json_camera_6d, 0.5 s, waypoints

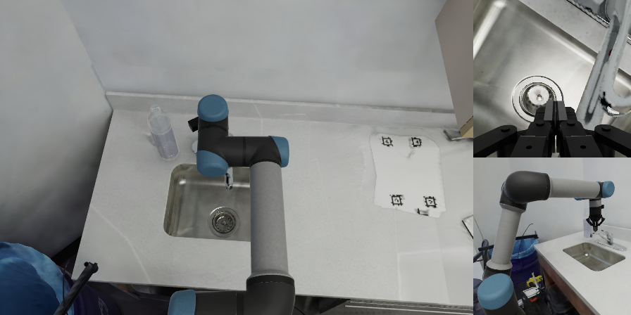R -60 8 1223, 0 45 89, 87 -45 23, 1. Camera 1252, 0 -45 -89
{"arm": {"position": [-0.060, 0.008, 1.223], "rotation": [-0.501, -0.772, 0.391, 0.865, -0.445, 0.231], "gripper": 0.001}}

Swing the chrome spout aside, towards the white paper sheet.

{"arm": {"position": [-0.067, 0.030, 1.231], "rotation": [-0.500, -0.775, 0.386, 0.866, -0.445, 0.227], "gripper": 0.000}}
